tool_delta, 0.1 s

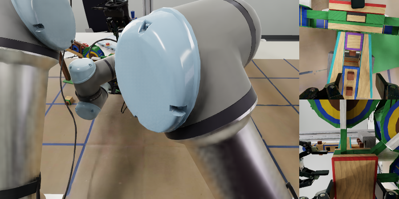R -156 400 691, 17 1 99, -1 100 -1, 63. L -130 328 806, 0 100 1, -98 0 22, 54. Camera 587, 0 67 75, 100 1 0

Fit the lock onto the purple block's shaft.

R500500500500500500461 L532549486499500465499
